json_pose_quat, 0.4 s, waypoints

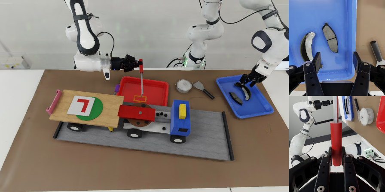R 328 -56 243, -12 98 -14, -17 -16 -97, 20. L 423 579 154, -1 -5 -100, 8 -100 5, 62. Camera 1029 -78 907, -58 5 -81, 4 100 3
{"right": {"position": [0.328, -0.056, 0.243], "rotation": [0.648, -0.755, 0.026, 0.099], "gripper": 0.020}, "left": {"position": [0.423, 0.579, 0.154], "rotation": [0.023, 0.999, 0.041, -0.008], "gripper": 0.062}}

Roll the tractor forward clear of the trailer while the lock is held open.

{"right": {"gripper": 0.000}, "left": {"position": [0.441, 0.530, 0.183], "rotation": [0.034, 0.998, 0.043, -0.017]}}
